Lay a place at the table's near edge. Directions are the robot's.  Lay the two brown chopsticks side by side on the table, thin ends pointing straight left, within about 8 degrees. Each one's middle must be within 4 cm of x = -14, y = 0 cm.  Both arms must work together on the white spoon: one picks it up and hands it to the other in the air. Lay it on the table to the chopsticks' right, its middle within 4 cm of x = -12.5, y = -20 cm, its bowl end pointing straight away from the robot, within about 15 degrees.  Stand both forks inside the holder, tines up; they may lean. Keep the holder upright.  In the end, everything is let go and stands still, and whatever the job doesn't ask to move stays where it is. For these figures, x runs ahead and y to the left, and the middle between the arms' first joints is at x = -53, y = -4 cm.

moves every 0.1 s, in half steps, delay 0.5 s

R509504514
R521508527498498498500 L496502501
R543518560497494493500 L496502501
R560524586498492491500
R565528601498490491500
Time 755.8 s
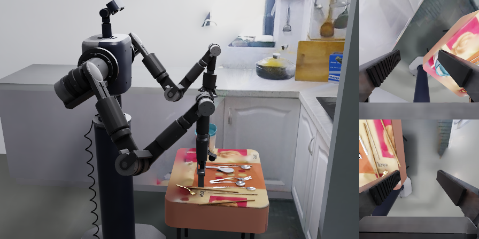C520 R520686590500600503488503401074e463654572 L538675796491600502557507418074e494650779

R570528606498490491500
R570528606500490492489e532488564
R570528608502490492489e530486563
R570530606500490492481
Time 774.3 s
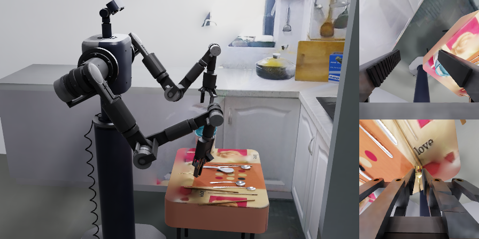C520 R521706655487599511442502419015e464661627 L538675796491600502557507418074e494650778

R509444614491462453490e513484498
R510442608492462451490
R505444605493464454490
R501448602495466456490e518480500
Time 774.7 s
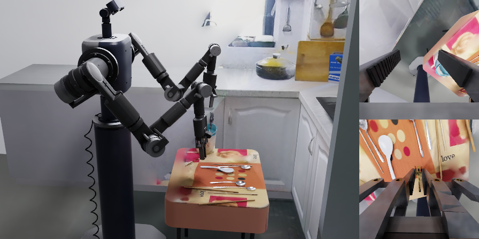C520 R528694677519598497467504406015e466657633 L538675796491600502557507418074e494650778

R501464574496474471490e526476491
R504476542496484481490
R503488517498494489490
R497498505e507494495
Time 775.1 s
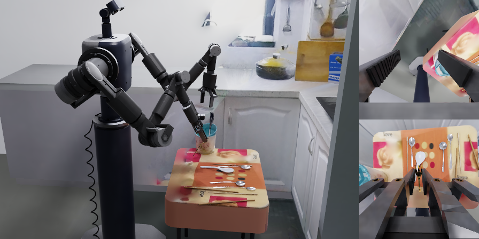C520 R531682701552585502495505400015e467654635 L538675796491600502557507418074e494650778

Re507494497
hold
hold
hold
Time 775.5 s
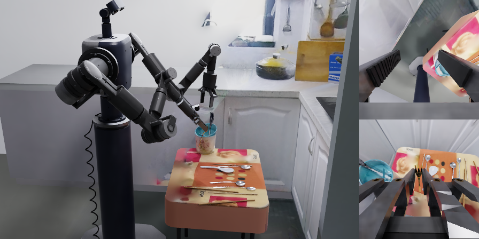C520 R532677712565575508509503400015e469652635 L538675796491600502557507418074e494650778

R497492514501494494490
R494486527500490488490
R488470559501480474490
R482456588504470462490e516484493
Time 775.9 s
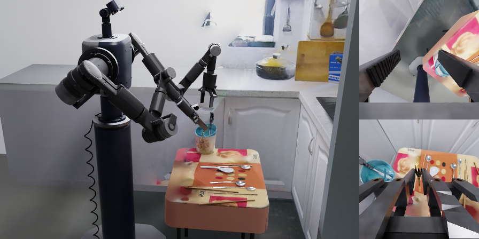C520 R531676712566575509509503400015e470651634 L538675796491600502557507418074e494650778

R475452601508466459490e517486485
R478446606511464455490
R476460597514466460490
R476474587515470464490
R486520546508484481490
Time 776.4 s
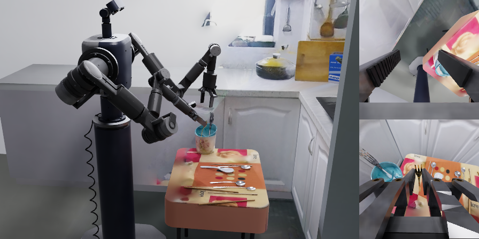C520 R529671724576562520524502403015e470651633 L538675796491600502557507418074e494650778

R494564509
R498578498
R498578498
R498580498e460540486
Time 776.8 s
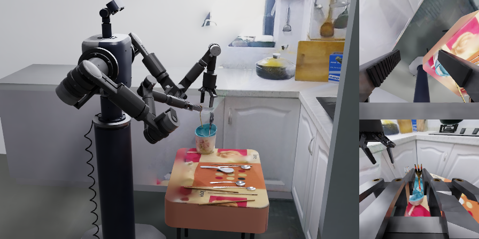C520 R525659747583531546548502412015e471651630 L538675796491600502557507418074e494650778

R498580498e456542487
R497576495
R496568497
R498550500
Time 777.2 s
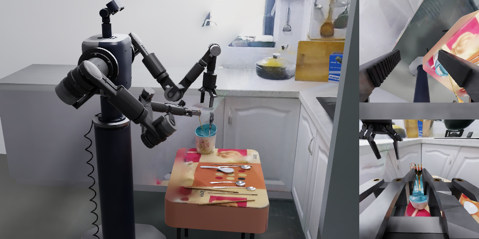C520 R525671749583530548550502413015e468655628 L538675796491600502557507418074e494650778

R498536498e473522494
R498520498e473520494
R496518497
R500508498500500500516
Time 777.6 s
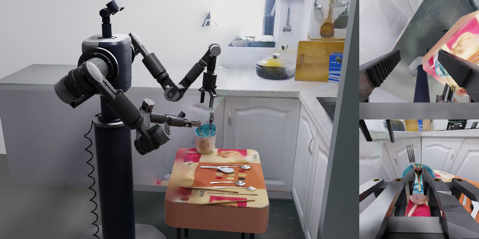C520 R525687748583530548550502413014e461662626 L538675796491600502557507418074e494650778

R500502500500498500516
R500502500500500500514
hold
hold
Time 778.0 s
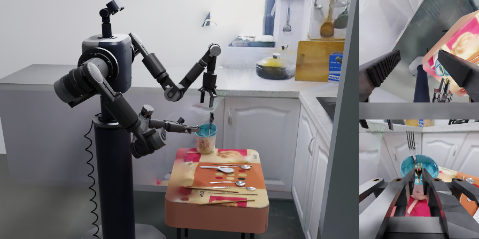C520 R524693749582530548550501414014e457664626 L538675796491600502557507418074e494650778

hold
hold
hold
hold
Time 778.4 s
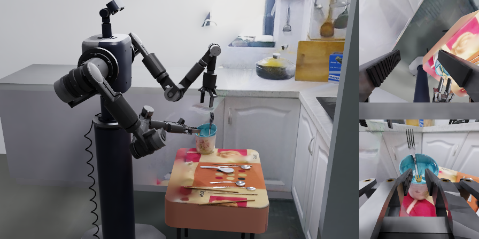C520 R524694748582530548550501414028e457665626 L538675796491600502557507418074e494650778

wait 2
R496488497
R495476497
R487452493
R482432490
R486446467496504507500e500502488
R493470443492510517500e499504485
R504506413490518529500
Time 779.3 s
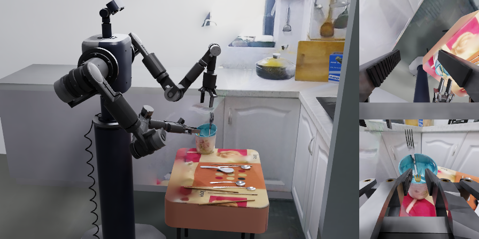C520 R523692748582530548550501414028e457664625 L538675796491600502557507418074e494650778

R510532392485522536500
R514538384486524538500
R513536386488524538500
R514538384488524538500
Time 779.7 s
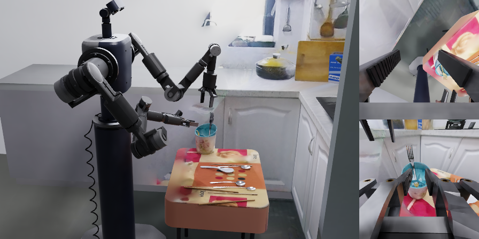C520 R520682741582537544547500412028e458664623 L538675796491600502557507418074e494650778

R514538384490524541500e532480466
R516538383494524542500e535478458
R521534380494524540500
R517538379494524540500
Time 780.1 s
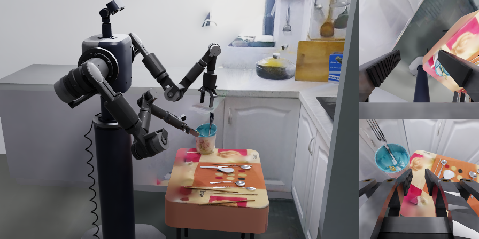C520 R521691716572565524531501405028e461663619 L538675796491600502557507418074e494650778

R514540380495524542500
R514540380497526542500
R514540380500526541500
R514540384500524539500e516482450
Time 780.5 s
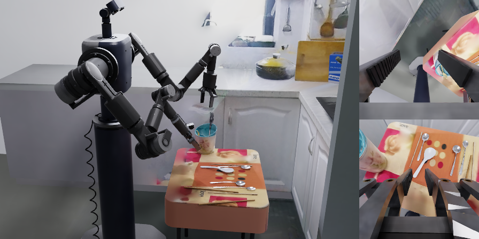C520 R522698695554584510516502401028e465660614 L538675796491600502557507418074e494650778

R513538388501524537500e518480455
R511524418501518527500
R508514451501512516500
R504506478500504508500
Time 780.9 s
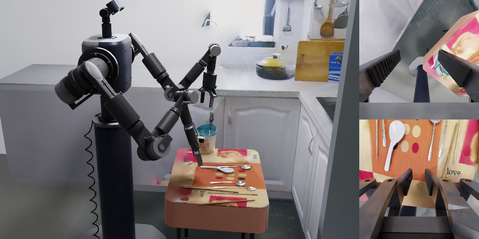C520 R524707670525597501498501400028e468658605 L538675796491600502557507418074e494650778

R503502495
hold
hold
hold
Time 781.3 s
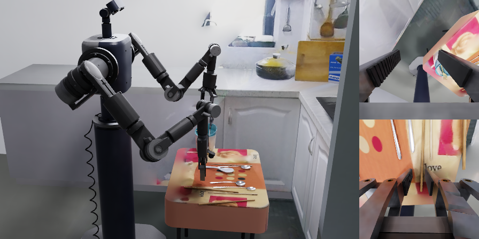C520 R526714651502600499483500401028e470655598 L538675796491600502557507418074e494650778

R500510498
R500520498
R501536496
R501552494500502500500
R499548496
R496538499
